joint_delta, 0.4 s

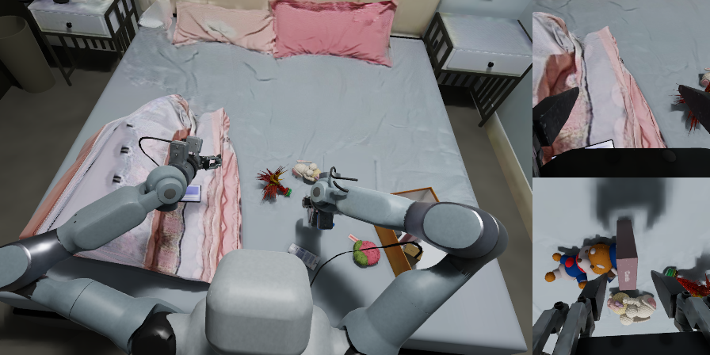R joints -98 -62 60 115 -7 16 -37, 496 -153 96, 41 2 -91, -4 100 0, 52. L joints 112 21 -100 -123 -139 30 -56, 551 226 286, 82 -8 -57, -11 -99 -1, 101. Camera -95 -9 1115, 56 3 -83, 8 -100 2

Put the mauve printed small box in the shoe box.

R477495496493487486508501
